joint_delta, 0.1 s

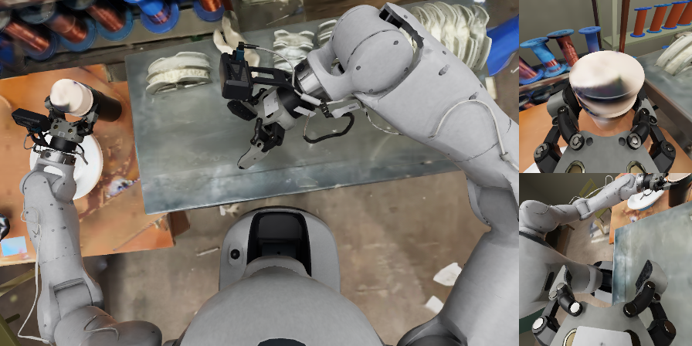R joints 12 -65 3 -77 50 -36 68, 367 81 377, -44 81 -38, 82 20 -54, 120. L joints 85 -40 -98 -66 53 -36 15, 507 542 164, 96 -25 -10, -26 -96 -7, 96. Camera 303 1 836, 1 8 -100, 0 -100 -8

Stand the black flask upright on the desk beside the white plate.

R502509501493503500503501 L496496506508507501506460
